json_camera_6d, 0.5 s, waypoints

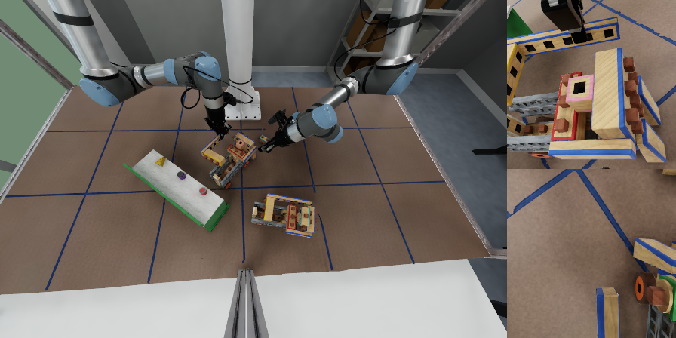R -162 -163 755, -5 55 84, 86 45 -25, 17. L 34 -91 714, -66 26 71, 49 -57 66, 0. Camera 809, 5 -42 -91
{"right": {"position": [-0.162, -0.163, 0.755], "rotation": [0.515, -0.704, 0.490, 0.856, 0.453, -0.249], "gripper": 0.017}, "left": {"position": [0.034, -0.091, 0.714], "rotation": [-0.572, -0.782, -0.247, 0.487, -0.567, 0.665], "gripper": 0.000}}

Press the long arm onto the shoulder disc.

{"right": {"position": [-0.163, -0.157, 0.761], "rotation": [0.551, -0.705, 0.447, 0.832, 0.505, -0.229], "gripper": 0.000}, "left": {"position": [0.036, -0.084, 0.733], "rotation": [-0.533, -0.814, -0.229, 0.500, -0.522, 0.691], "gripper": 0.000}}
